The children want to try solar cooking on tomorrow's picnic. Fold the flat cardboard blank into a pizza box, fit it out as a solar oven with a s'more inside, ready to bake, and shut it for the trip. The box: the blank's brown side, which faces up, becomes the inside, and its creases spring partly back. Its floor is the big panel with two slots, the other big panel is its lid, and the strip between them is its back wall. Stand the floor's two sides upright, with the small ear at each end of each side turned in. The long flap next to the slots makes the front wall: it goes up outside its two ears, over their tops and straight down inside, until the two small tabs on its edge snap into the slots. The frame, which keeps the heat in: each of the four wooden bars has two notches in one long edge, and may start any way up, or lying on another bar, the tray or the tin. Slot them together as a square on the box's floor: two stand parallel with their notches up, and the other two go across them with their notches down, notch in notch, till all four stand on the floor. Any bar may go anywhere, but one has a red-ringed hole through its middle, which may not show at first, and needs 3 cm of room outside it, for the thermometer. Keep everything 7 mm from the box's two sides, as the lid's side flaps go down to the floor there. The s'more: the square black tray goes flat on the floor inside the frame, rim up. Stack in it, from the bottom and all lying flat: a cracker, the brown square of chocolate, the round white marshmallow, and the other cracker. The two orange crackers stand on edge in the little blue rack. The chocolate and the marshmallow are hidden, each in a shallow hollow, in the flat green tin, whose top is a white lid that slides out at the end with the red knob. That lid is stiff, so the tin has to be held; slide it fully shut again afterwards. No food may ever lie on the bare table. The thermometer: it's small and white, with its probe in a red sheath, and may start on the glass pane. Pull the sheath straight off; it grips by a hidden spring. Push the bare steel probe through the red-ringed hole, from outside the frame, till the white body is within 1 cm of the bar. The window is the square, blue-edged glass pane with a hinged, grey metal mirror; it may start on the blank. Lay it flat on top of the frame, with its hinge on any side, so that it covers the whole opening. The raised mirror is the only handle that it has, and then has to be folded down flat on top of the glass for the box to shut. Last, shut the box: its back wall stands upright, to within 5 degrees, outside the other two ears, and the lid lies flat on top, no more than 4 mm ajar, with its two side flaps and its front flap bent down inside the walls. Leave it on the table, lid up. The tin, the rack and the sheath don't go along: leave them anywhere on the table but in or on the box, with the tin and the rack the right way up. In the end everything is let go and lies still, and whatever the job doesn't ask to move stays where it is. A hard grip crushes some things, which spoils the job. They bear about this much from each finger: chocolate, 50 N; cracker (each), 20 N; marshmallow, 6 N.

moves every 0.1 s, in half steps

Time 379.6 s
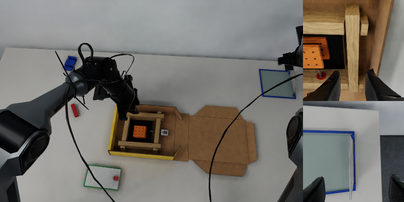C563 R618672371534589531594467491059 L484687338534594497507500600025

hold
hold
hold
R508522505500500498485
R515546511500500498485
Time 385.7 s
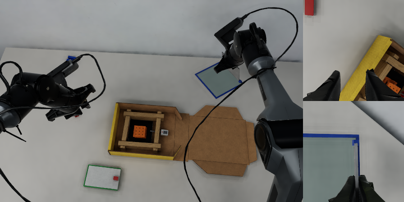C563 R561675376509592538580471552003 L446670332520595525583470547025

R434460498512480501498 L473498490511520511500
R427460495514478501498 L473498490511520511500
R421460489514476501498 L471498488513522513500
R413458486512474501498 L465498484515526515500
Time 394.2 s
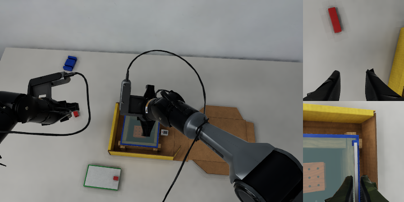C563 R488682334468588536510466593012 L435667327513593534597481515025

R505506482498500500530
R504506476496500500520
R492500462482498503512
R483496451468498506500
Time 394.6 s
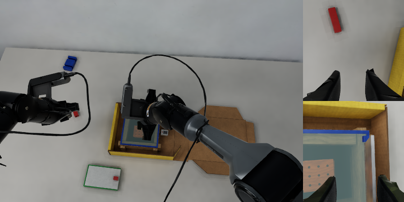C563 R488684331467589531511471595039 L435667327513593534597481515025

R482498447458496507500
R487506449452496507500
R495522452454496505500
R499528454458496503500
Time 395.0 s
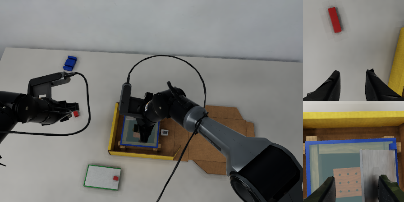C563 R486685325462592511512493599040 L435667327513593534597481515025

R499526458466496502500
R502524468476496502500
R502518474486496499500
R503516480490496499500
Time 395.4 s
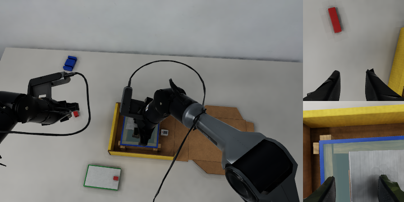C563 R485688322460592502512504599040 L435667327513593534597481515025

R503518478492496499500
R503522478492496499500
R505522478492496499500
R503516484494496498500
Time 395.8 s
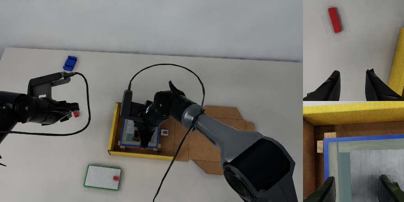C563 R485691320460592499511506599040 L435667327513593534597481515025

R503508486
R503504490
R503502490
R503502490
R503504490
R503502490
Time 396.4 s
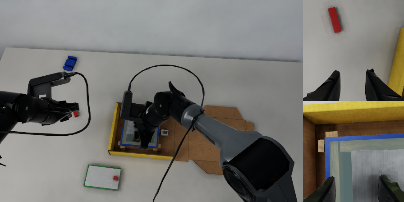C563 R485692320460592498511507599040 L435667327513593534597481515025

R503502490
R501500492
R500500496
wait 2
R500502496
R500506496
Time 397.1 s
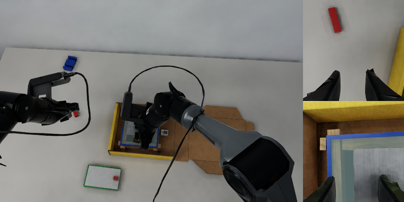C563 R486692319461592497511508599040 L435667327513593534597481515025

R500510498
R498514500
R498516502
R498518502
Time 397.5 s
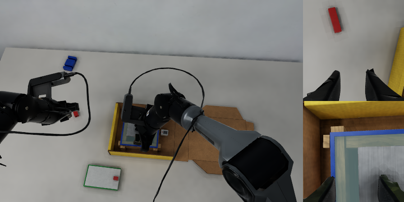C563 R486693318461592496510509599040 L435667327513593534597481515025

R498514504
R498508506
R499504508
R498504506
R498504506
R498504506
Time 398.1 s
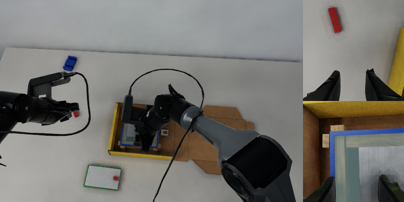C563 R486695318461592495510509599040 L435667327513593534597481515025

R498504506
R498504504
hold
hold
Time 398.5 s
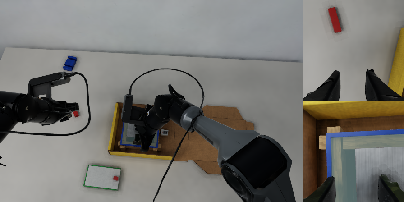C563 R486695319461592497510508599040 L435667327513593534597481515025

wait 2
R502472500
R502442500
R504416498
R502422498
R515430509496516500500
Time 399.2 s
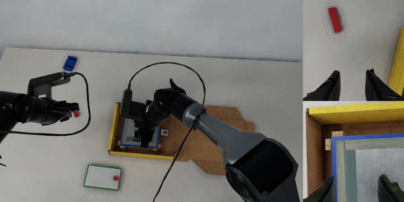C563 R486687319461592497512509599040 L435667327513593534597481515025

R527442520490530499500
R538456528486542497500
R544466533486546497500
R544474533486546499500
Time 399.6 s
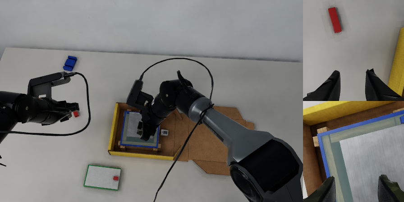C563 R491684323463593497533516593040 L435667327513593534597481515025

R544478533486546499500
R544478531488546499500 L527498512500516502500
R544480529488546499500 L556494524502530506500
R531482520492532499500 L552494523502528506500
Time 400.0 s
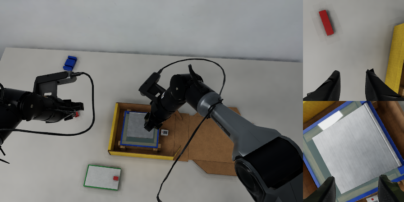C563 R498684328464593500556522580040 L439667328515593534598482507025

R531482518490532501500 L560496524502532506500
R535482520490534499500 L570498523502536506500
R529482516492528501500 L559500520502532506500
R531484518492530501500 L565500518502534506506
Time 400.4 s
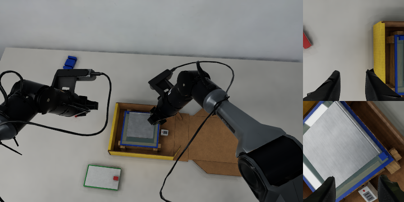C563 R502685331464593501569526567040 L449667332518593533598485489026

R535484520490532499500 L573500517502536506506
R531484516492528499500 L563500514502530506500
R533486516490532499500 L569504509502532506500
R537488518490534499500 L577506509505536508500
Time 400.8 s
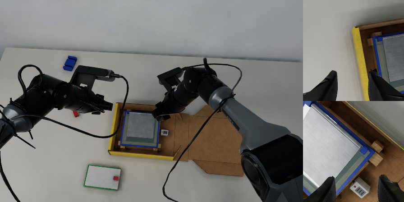C563 R507684333465594502580529553040 L460667334522592531595487472030

R533488514490530499500 L569504508504532506500
R535490516490530499500 L570506503504532506500
R535490516490532499500 L578506503504534506500
R533490514490528501500 L572506501504532506500
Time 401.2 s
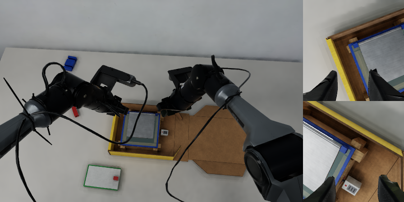C563 R512685336466594503588531536040 L472668334524592529588491454030

R535490514490532501500 L576508499504534506506
R537490514490534499500 L580510495504536506506
R533490514490530499500 L574508493504532506500
R535490512490530499505 L577510487504532506500
